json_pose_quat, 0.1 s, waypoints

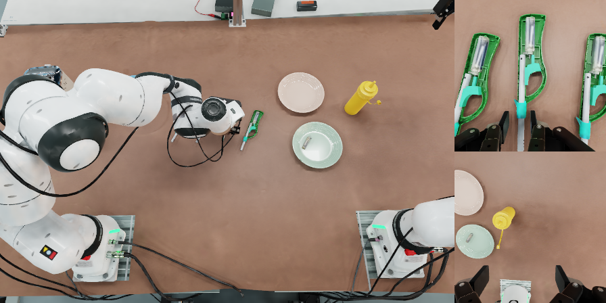R 518 -570 440, -19 -1 -98, 6 -100 -1, 88. L 400 71 25, 23 -5 -97, -22 -98 0, 32. Camera -40 44 1050, 33 1 -95, -2 -100 -2
{"right": {"position": [0.518, -0.570, 0.440], "rotation": [0.000, -0.995, -0.032, 0.097], "gripper": 0.088}, "left": {"position": [0.400, 0.071, 0.025], "rotation": [0.013, 0.987, -0.109, 0.118], "gripper": 0.032}}

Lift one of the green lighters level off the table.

{"left": {"position": [0.401, 0.070, 0.018], "rotation": [0.013, 0.987, -0.110, 0.120]}}
